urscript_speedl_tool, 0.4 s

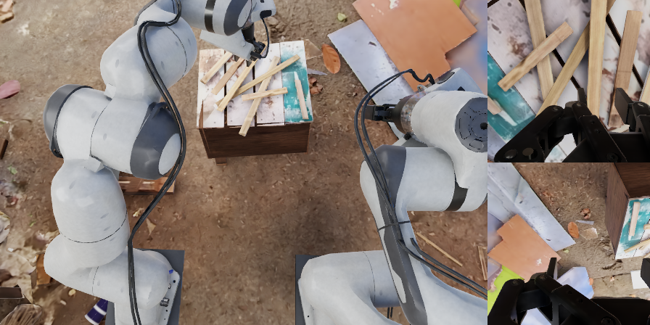R 313 763 369, 3 88 48, -100 0 5, 88. L -7 972 636, 6 99 -9, -86 10 51, 36. Camera 1402, 0 95 32, 100 1 0

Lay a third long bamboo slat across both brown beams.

speedl(in_tool([0.000, 0.000, 0.000, 0.00, 0.00, 0.00]), a=5) # right
rq_move(1) # right
speedl(in_tool([-0.003, 0.004, 0.102, 0.00, -0.01, -0.01]), a=5) # left
rq_move(151) # left
